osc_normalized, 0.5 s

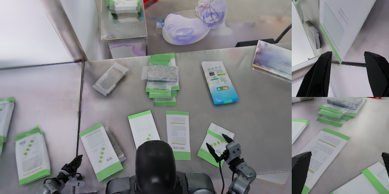R 176 -276 163, 87 40 -29, 40 -92 -5, 82. L 149 357 69, 75 -42 -51, -37 37 -85, 36. Camera -17 29 1001, 46 0 -89, -5 -100 -2

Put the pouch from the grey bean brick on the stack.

[0.000, 0.000, 0.000, 0.000, 0.000, 0.000, -1.00, -0.035, 0.011, -0.030, 0.103, -0.076, -0.221, 0.12]
